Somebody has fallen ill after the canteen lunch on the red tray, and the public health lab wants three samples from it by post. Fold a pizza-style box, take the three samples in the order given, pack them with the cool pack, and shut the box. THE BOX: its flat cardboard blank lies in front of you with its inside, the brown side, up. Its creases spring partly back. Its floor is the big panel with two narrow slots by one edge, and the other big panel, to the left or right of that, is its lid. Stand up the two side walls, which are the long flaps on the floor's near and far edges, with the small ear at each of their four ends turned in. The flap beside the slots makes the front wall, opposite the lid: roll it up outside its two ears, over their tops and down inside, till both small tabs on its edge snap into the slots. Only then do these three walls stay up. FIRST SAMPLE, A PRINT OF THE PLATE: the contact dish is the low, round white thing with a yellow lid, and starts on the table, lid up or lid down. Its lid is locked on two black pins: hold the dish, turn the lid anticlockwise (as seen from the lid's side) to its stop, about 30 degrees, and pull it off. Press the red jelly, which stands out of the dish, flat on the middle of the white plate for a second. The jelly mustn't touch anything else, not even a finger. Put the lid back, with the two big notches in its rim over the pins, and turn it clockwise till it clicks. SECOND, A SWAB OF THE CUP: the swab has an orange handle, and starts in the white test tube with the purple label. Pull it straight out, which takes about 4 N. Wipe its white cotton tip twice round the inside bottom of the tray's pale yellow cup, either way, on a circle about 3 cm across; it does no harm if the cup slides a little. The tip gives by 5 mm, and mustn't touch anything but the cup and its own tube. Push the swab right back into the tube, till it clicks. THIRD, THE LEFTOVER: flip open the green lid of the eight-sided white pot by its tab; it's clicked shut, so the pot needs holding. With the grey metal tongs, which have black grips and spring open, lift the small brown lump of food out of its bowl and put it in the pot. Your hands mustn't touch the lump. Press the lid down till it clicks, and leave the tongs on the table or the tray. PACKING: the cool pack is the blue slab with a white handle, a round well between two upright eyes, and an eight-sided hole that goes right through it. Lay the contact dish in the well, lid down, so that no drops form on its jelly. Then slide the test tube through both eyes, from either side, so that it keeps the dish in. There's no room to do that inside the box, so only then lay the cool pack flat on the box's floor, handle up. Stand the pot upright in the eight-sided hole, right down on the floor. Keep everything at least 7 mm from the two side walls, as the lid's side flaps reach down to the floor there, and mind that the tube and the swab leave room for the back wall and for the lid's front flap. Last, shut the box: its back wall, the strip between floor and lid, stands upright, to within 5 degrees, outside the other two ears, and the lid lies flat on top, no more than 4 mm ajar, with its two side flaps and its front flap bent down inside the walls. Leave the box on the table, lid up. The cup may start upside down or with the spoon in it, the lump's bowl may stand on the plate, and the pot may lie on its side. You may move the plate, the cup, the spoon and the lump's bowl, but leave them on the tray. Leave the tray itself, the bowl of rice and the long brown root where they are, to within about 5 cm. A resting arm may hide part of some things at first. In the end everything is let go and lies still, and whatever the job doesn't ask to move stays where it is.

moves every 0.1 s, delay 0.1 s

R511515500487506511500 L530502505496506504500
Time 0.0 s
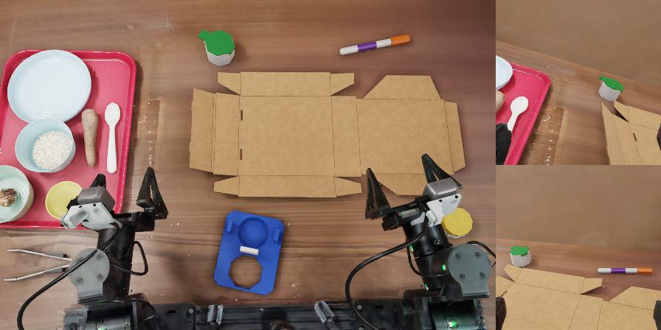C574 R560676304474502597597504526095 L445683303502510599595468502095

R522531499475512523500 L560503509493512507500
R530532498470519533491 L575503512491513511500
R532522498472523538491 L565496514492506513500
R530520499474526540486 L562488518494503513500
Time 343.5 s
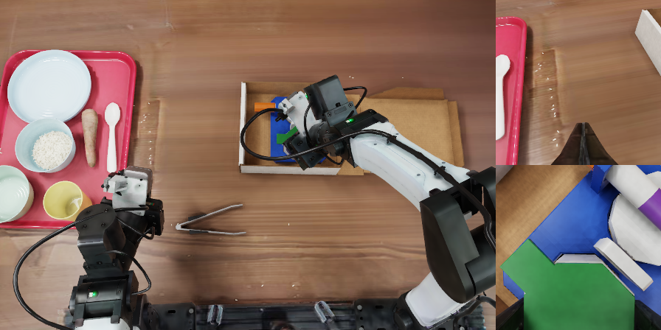C574 R525717329473592528574502567063 L453698305516550585598500482000

R500503500
R500502500
R499502500
R500502500
hold
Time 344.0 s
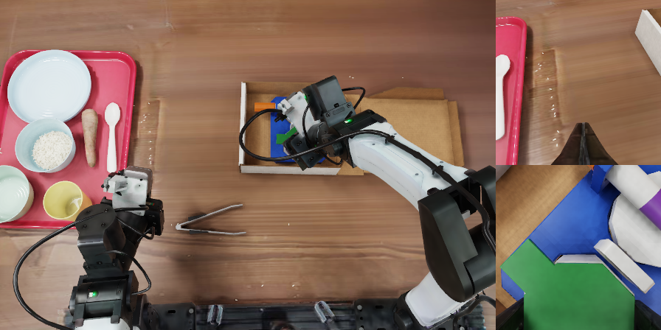C574 R525718329474592528574501567063 L453698305516550585598500482000

hold
hold
R501502499
R501502498
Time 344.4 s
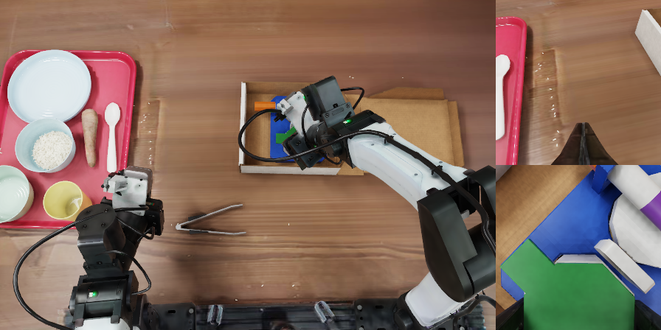C574 R525718330474592529574500567063 L453698305516550585598500482000

R501502498
R501502498
R501502498
R501502498
R501502498
R501502498
R501502498
R501502498
R501502498
R501499500
R500497501
R500497499
R500497497
R500498495
R500498492
R500498492
R500498493
R500498493
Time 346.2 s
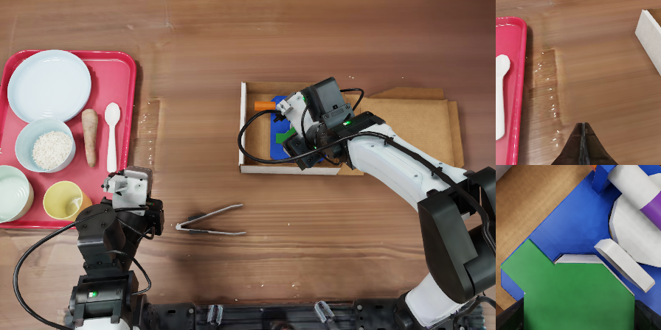C574 R525718330475592530574499567063 L453698305516550585598500482000

R500498493
R500498493
R500498493
R500498494
R500498495
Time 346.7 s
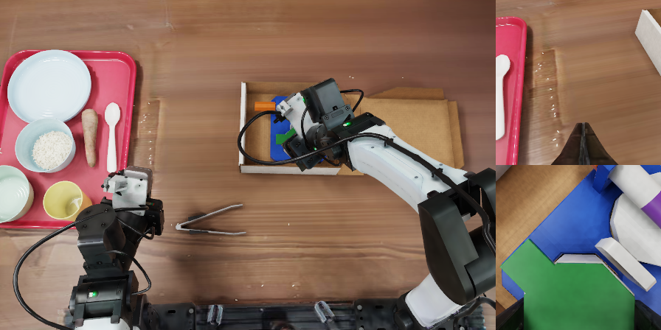C574 R525718329475592530574499567063 L453698305516550585598500482000

R499497497
R499497499
R499497500
R499498501
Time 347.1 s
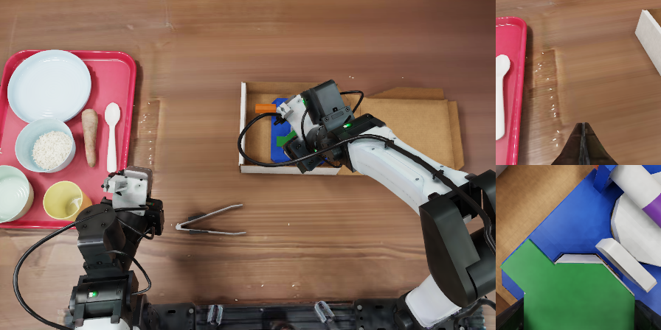C574 R525718328475592529574499567063 L453698305516550585598500482000

R499498501
R499498501
R499498501
R499498501
R499498502
R499498501
R499498502
R499498501
R499498501
R500498502
R499499501
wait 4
R500501501
R500503501
R500503501
R500503501
R500503501500500500514
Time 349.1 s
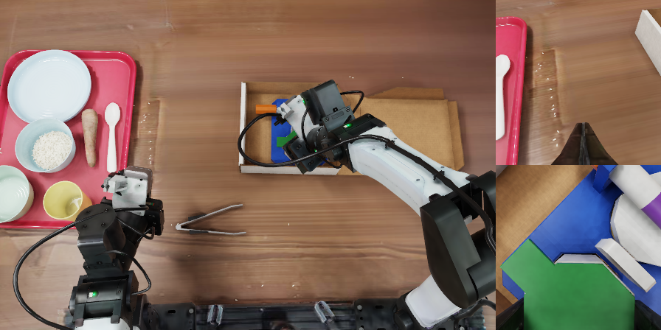C574 R525718328475593529574499567063 L453698305516550585598500482000

R500503501500500500508
R501503500
R501503500
R501503499
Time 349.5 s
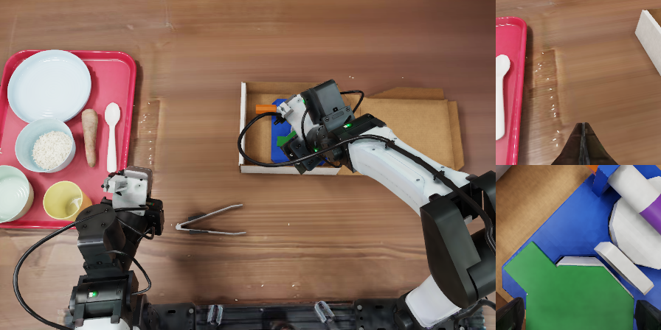C574 R525717328475592529574499567070 L453698305516550585598500482000

R501503499
R501503499
R501497499
R501491499
R501481499
R499469503
R497460506503500502500
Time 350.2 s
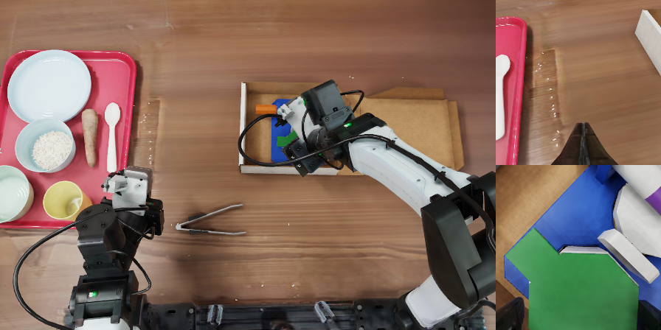C574 R526717326477594526574500567070 L453698305516550585598500482000

R495455510505500503500
R499444510505500503500
R503436508505501503500
R514447507506509508500
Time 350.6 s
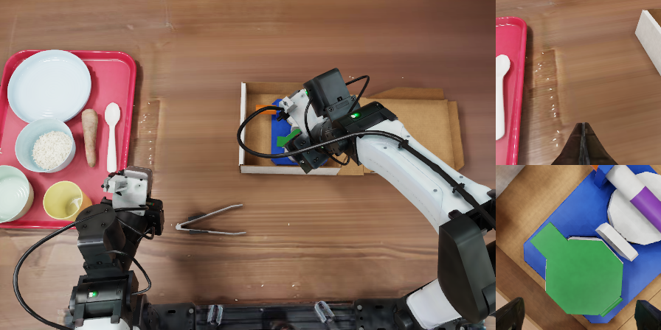C574 R527706325478595524574501567070 L453698305516550585598500482000

R524463507507518513500
R539484501505524515500
R545500492501526515500
R547505489500526515500 L522502502498508502500
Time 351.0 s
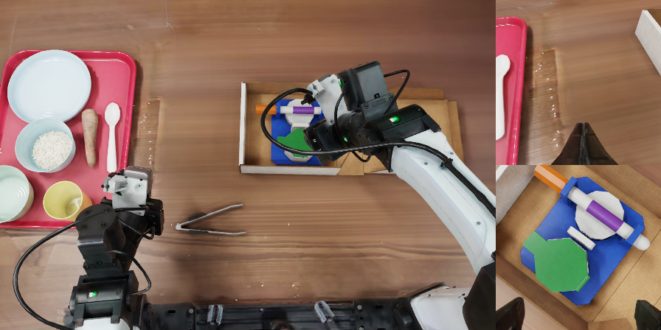C574 R535696326472589536584505553070 L453698305516550585598500482000

R546503490501526516500 L544504504496516503500
R546502491502526517500 L558504506495522504500
R546502490502525518500 L556498508496522504500
R545503490502525517488 L554496509497523504500
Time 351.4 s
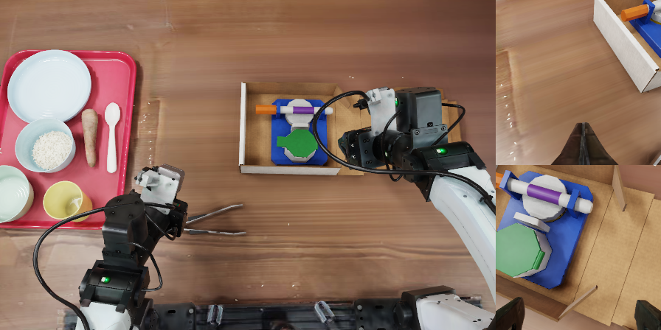C574 R552698324471583547595517527070 L468701305532556577592501461000

R544503490503524517488 L555496509498524504500
R542503491504524517483 L558497508498527505500
R542503490505524517488 L561497507498529505500
R541503490505524516484 L566496506499530505514
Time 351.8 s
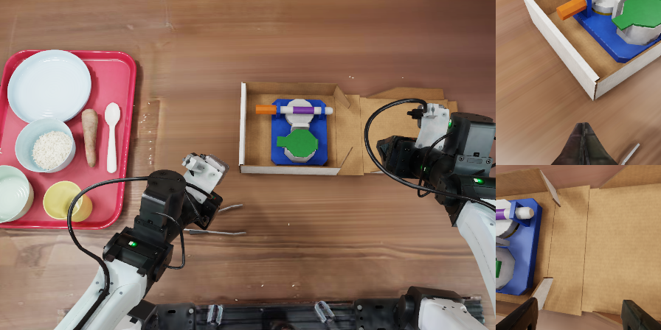C574 R569701321474576559595532500050 L485704307546564562579502439000

R541503490506524516489 L569495506500530504506
R541503491506524516484 L570496505500529504506
R541503490506524516489 L570497504500527504500
R541504491507524515484 L569498503499525504509
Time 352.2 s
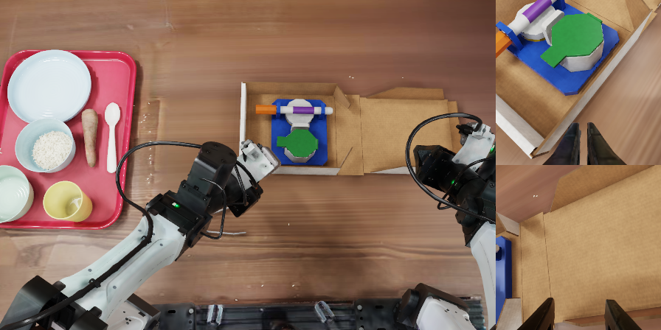C574 R584702318483568571586545477029 L507704310558569544558504418007

R542504491508524515489 L568500502498523505506
R543505489509524515487 L567501502498520505509
R544508488508524516492 L568501502498518505506
R545511487508523517490 L568501502498516504509
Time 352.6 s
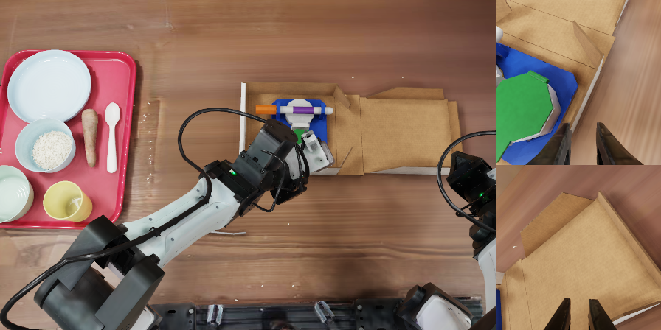C574 R601703316498557582572558461008 L529706312560575528538504407018

R547512488509523517494 L567501504498515504507
R549512487511523516500 L566501504498514504510
R549513486511523517500 L566502504499514505507
R530512489507515515500 L567502503499515504507
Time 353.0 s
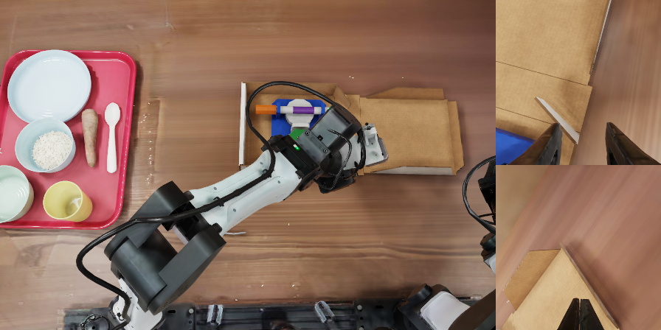C574 R622705313518544588551572453000 L554707314558580515522502402032

R511510493502507512500 L567503503499516504500
R501505497501502507500 L566504503499517504500
R501502498501501503500 L567504502498519504500
R501503498 L546503499499515501500
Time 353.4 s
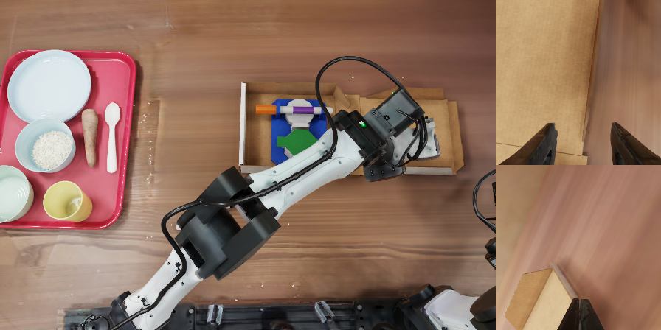C574 R624706312520543588542577452000 L572708316552585505509501400035

R501503498 L526501497501510497500
R501503498 L508499495500506498500
R501502499 L504496496499504498500
L503500495498504499500
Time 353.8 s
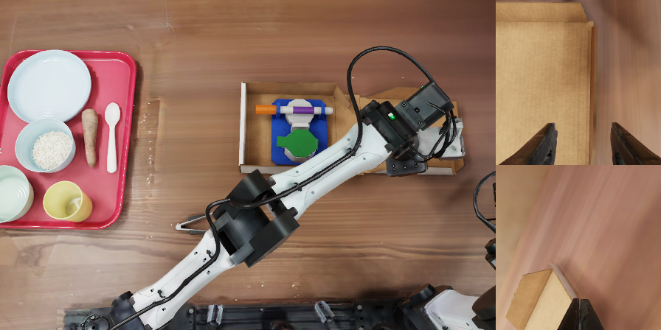C574 R624707311520544588541578452000 L581709317553585502501502400035

L502503494498503499500
L502503496498502499500
L501504497
L500504498
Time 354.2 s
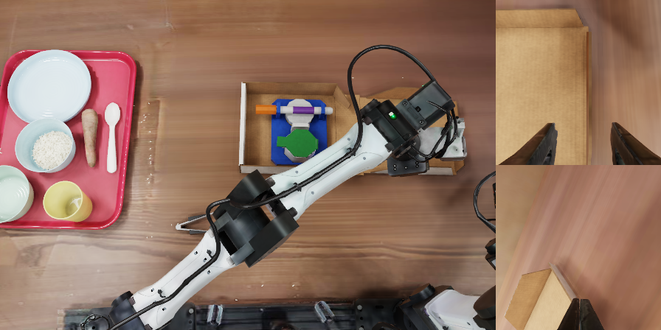C574 R624707311520544588541578452000 L581708316554584500499501400035

L500504499
L500503500
L500502500
hold
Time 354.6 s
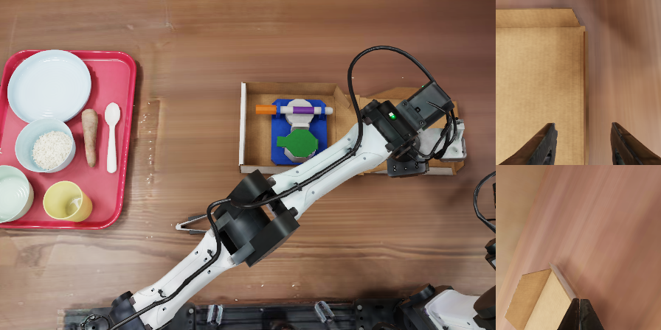C574 R624707311520544588541578452000 L581709316554584499498500400035

hold
hold
L501506501
L501512502
L502519502
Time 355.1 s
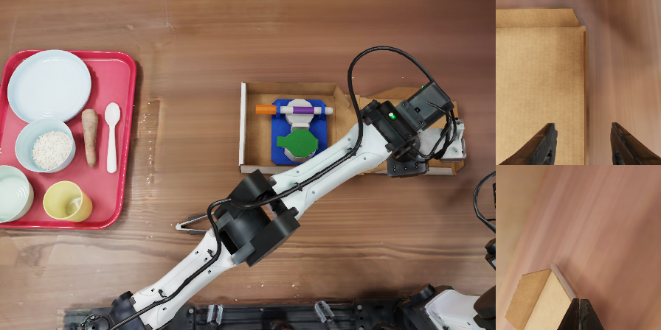C574 R624707311520544588541578452000 L582709316555584500498501400035

L499526500
L497530499499500503500
L496529498499500503500
L496521498499500503486
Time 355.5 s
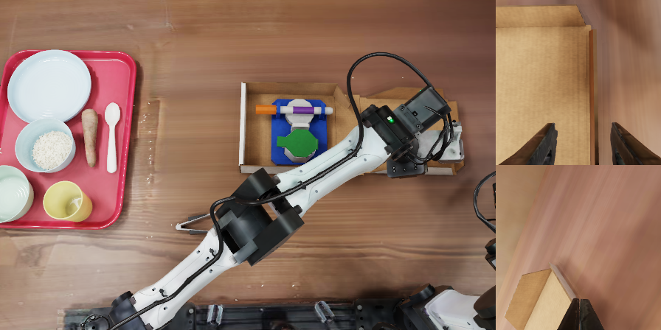C574 R624707311520544588541578452000 L583714317555583500498501400035

L495513498499500502486
L496508498499500502493
L496506498
L497504499
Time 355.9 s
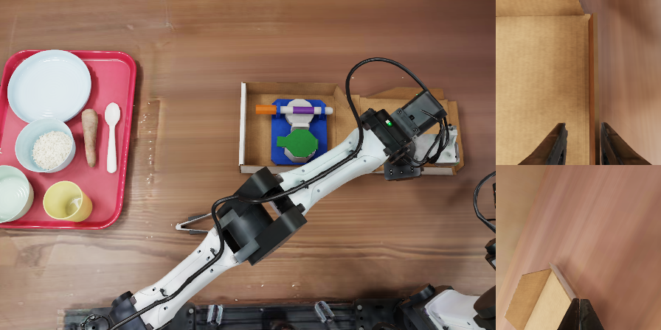C574 R624707311520544588541578452000 L583717317554584499498501400022

L497504499
L497504499
L497504499
L497504499
L497503499
L498502500500500501478
L499501500500500500478
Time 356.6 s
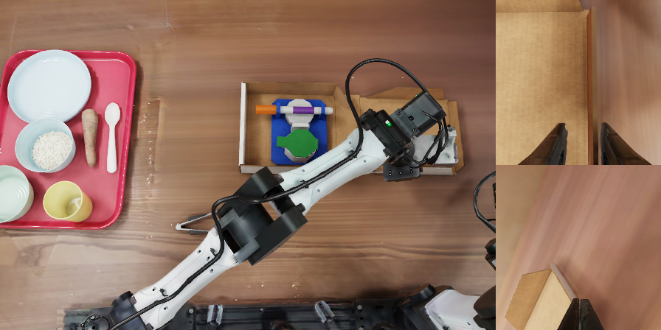C574 R624707311520544588541578452000 L582718316554584499498500400015

L500500501500500500494
hold
hold
hold
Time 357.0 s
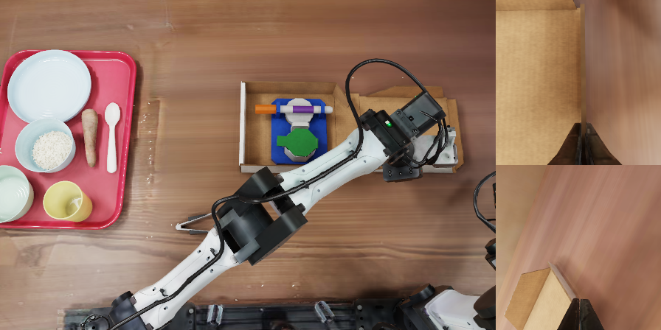C574 R624707311520544588541578452000 L582718316554584499498500400002

L497491501501500493499
L494482501501500485499
L490473498499501481499
L487468499497501479499
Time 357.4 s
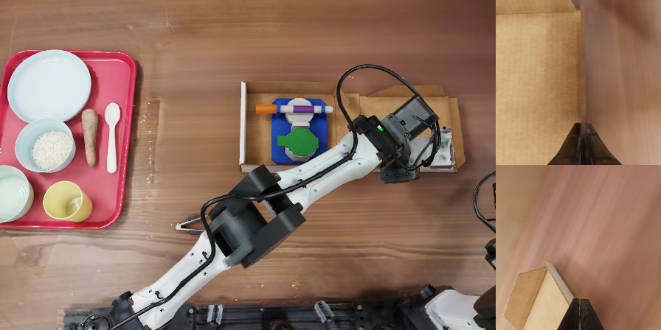C574 R624707311520544588541578452000 L582717316561579501498503400002

L485465499497501478499
L483462499497501477499
L480460499497501477499
L479457500497501476499
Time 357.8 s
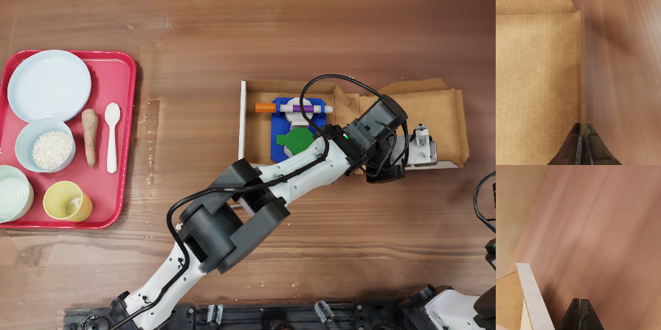C574 R624707311520544588541578452000 L578712315578563499497503400002

R487503503499493500500 L478455501497500476499
R474507506499485500500 L477454502496500476499
R462509508500479500500 L476455502496500476499
R455510511500475499500 L475457502496500475499
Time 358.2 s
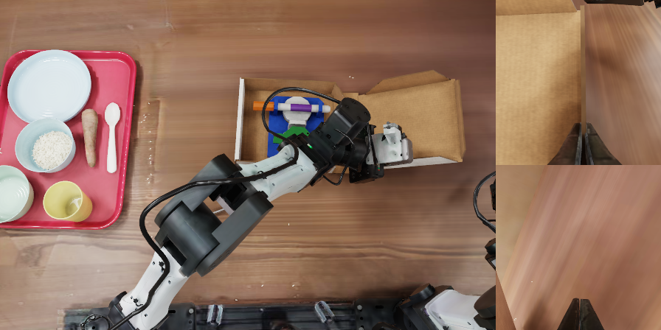C574 R621709312513544589543578455000 L571705315592539498496504400002

R452510512500473499500 L473460502495500476499
R452509511501472498500 L471463502495500477499
R456507511502474498500 L472466502495500479499
R461504510503476497500 L476471502495501482499
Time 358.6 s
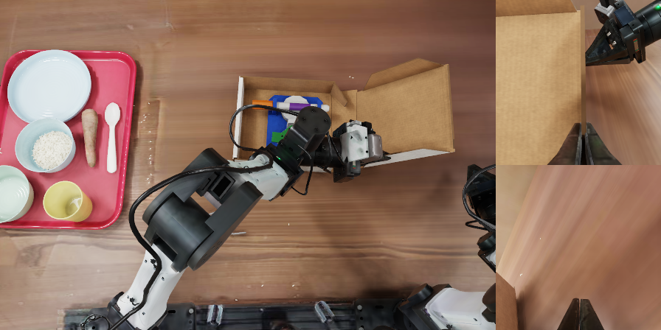C574 R609713314493546589551578464000 L564699315599516499498505400002

R467501509503480497500 L480478502495501485499
R479498508503486497500 L488485501495502490499
R483497508503488498500 L495490499495502495499
R485498507502489498500 L498491499496502498499
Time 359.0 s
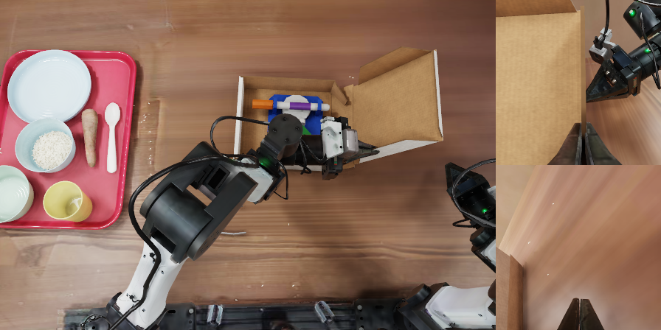C574 R600715315478546586556578473000 L558694316600502499499504400002

R485497508503489498500 L499492499497502498499
R488495509504489497500 L499492499497501498499
R489495509503490498500 L499492499497501498499
R490494509503490498500 L499493499497501498499
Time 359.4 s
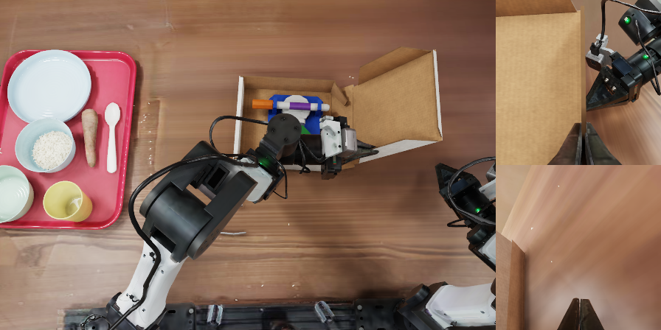C574 R595717316472546584557578477000 L558694316600501499499503400002

R490495509504491498500 L500494499
R491495509504492497500 L500495499
R493494508503493498500 L501496499
R496493507503495498500 L500497500
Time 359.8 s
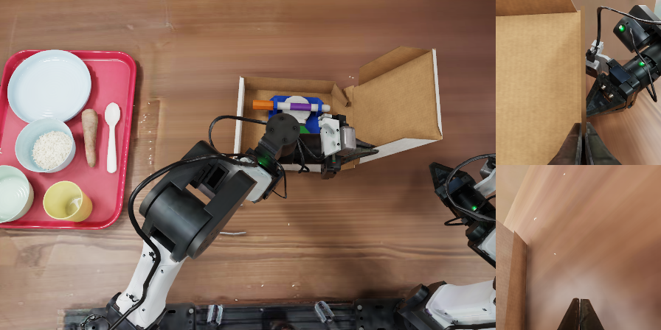C574 R593717316467546582558579480000 L557693316600500498498501400002

R498493507504496498500 L500497500
R499492507504496498500 L500497500
R498493506503496498500 L500497500
R498494506503496498500 L500497500
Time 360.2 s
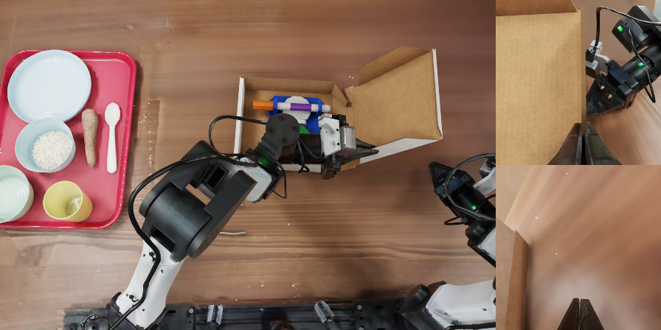C574 R592717317466545582559578481000 L557693316600500498498501400002

R498494505503497498500 L500497501
R499496504502498499500 L500497501
R500497502 L500497500
R501498502 L500497500
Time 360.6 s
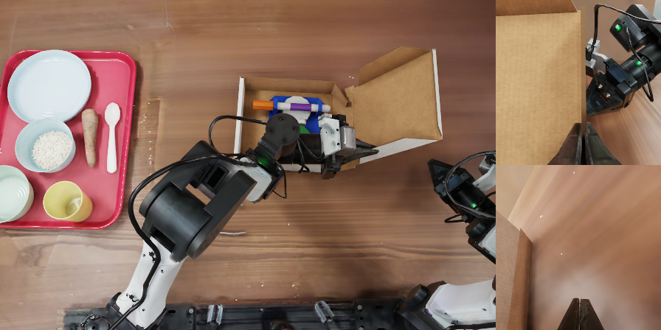C574 R592716318464544582560578484000 L557693316600500498498501400002

L500498501
L500498501
L500498500
L500498500
L500498501
L500498501
hold
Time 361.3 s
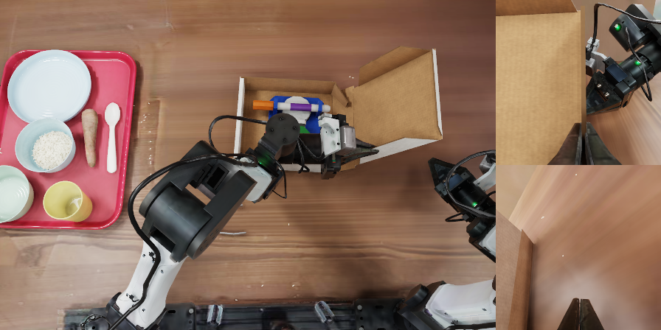C574 R592715318464544582561578485000 L557692316600500498498500400002

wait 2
R486500504
R471500508
R470504504497503502500
R469509500493507505500
R470507503494510504500
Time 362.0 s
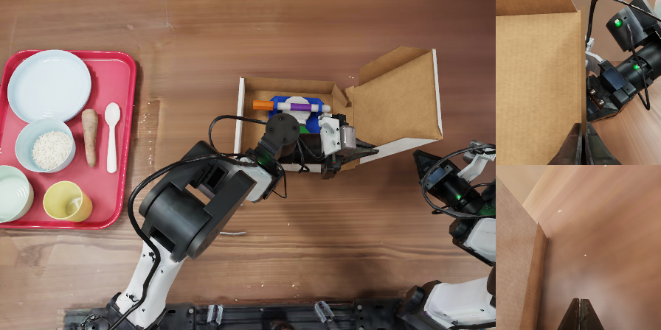C574 R581714322461541582564577492000 L557692316600500498498500400002

R476506502494510504500
R478508501493511504500
R476507504494512503500
R480507503495510502500
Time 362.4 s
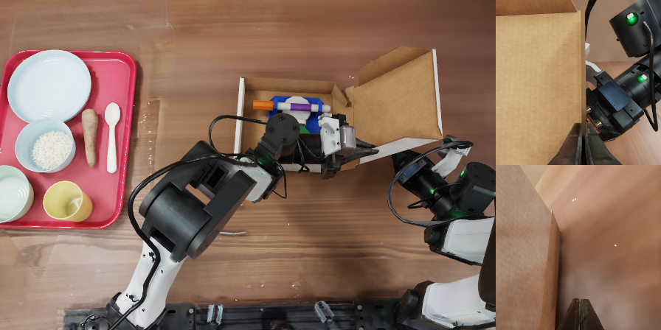C574 R570713325460541582563577492000 L557692316600500498498500400002

R492508499494511502500
R502507496494511501500
R501504495495509501500
R500500495497508500500
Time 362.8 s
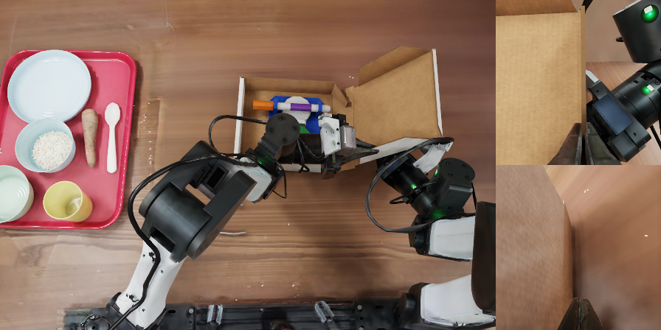C574 R564713326462542582561578489000 L557692316600500498498500400002

R502501495498507500500
R505504495497506500500
R507506494497506500500 L500499500501500500521
R506505494497505500500 L500499500501500500521
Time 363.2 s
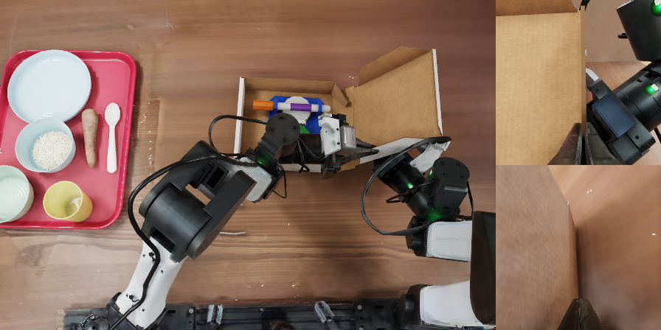C574 R562712327463542583561578487000 L557692316600500498498500400005

R506504495498505500500 L500500500501500500514
R505504495498504500500 L500506500
R504503496499503500500 L500508500
R503501497 L500508500
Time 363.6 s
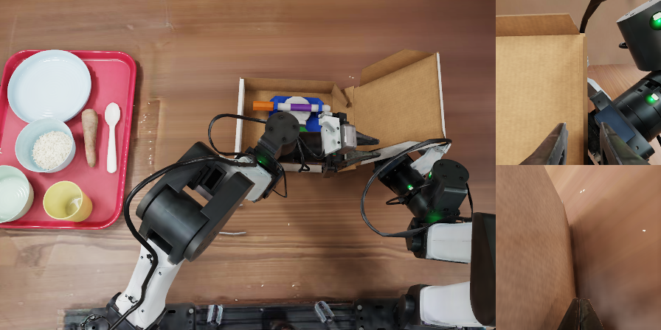C574 R563713326465544583560578484000 L557690316600499498498501400022

R502500499 L486508500
R502499500 L471508501
R501499501 L458508500
L453502500500500502500
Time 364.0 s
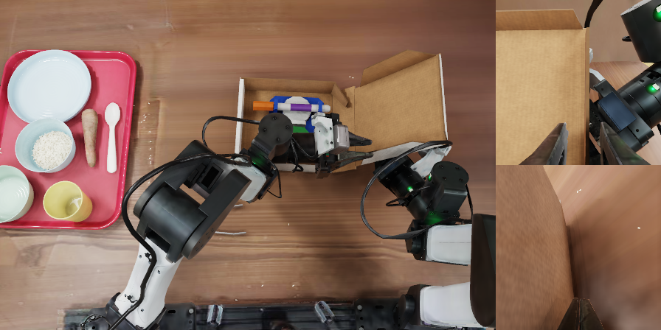C574 R564713325466544583560578483000 L550693318600500500500499400022

L454496498
L456495497502501502500
R495496500 L456499498501500504500
R490492500 L456501499501499505500
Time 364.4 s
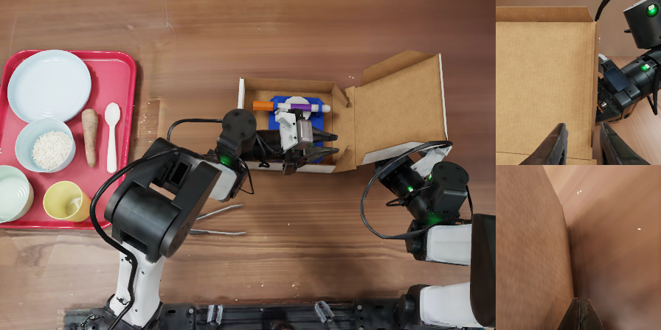C574 R564713325467544584560578483000 L537692319600502503503498400022

R487488501 L456500500503499505500
R486487502 L456500500503498505500
R487488503 L457500500504498505500
R487488504 L458500500504498505500
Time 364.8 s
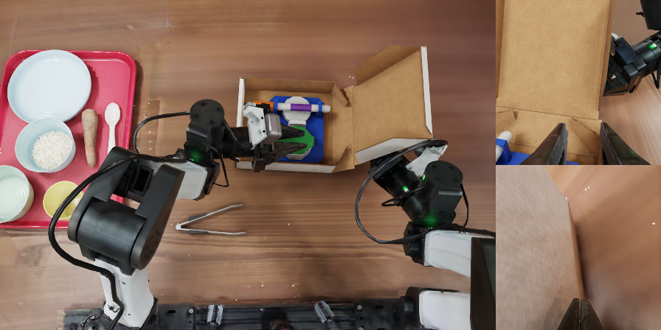C574 R560710324467545583561577483000 L521693322599511509510494401022

R487487506 L457500500505498505500
R488487507 L457500500506499505500
R489486508 L458499500507499505500
R488486509 L459497502508499505493
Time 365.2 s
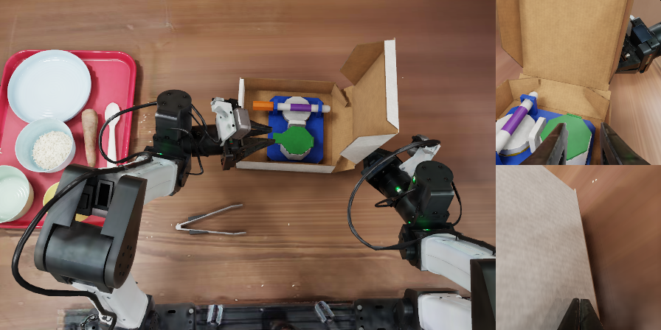C574 R557709324467546583561577482000 L508695324597518514516490402022

R488486509 L459493505510499504493
R487486509 L460489509513499504500
R487486509 L462494512514498505495
R486486509 L464502513514498507495
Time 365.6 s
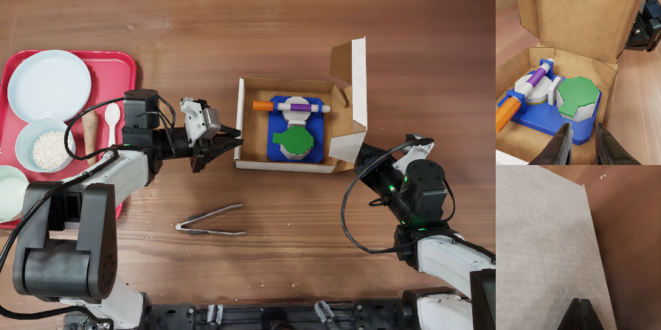C574 R553708324467546583561577482000 L493697325595526519523487404015

R486486509 L468507512512498507500
R490488508 L482520511511497507500
R494490507 L494534510508496507500
R496491507 L502545503500496507500
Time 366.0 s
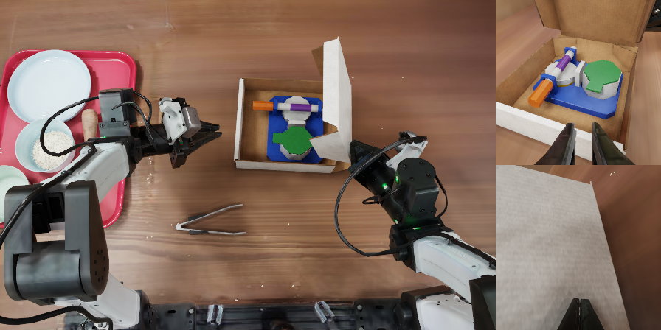C574 R550706325467545583561577482000 L484698329592530527528501404011

R496492506 L503543494492496505500
R496492506 L505538494492496504489
R496492507 L506533495494497503489
R497493505 L506534493492497502500
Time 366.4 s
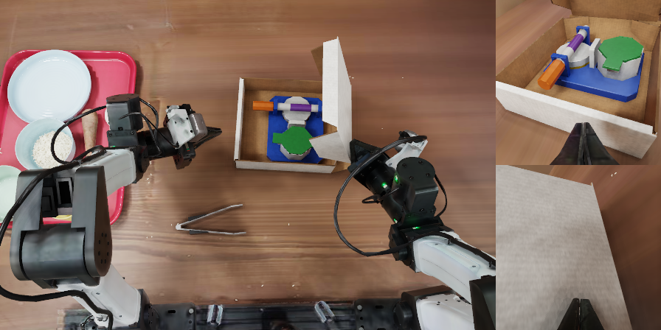C574 R550705325467545583561577482000 L484707331588534533532507406000

R498496503 L506532492491497502500
L505528492492498501500
L504524493493498501500
L504523492493498501500
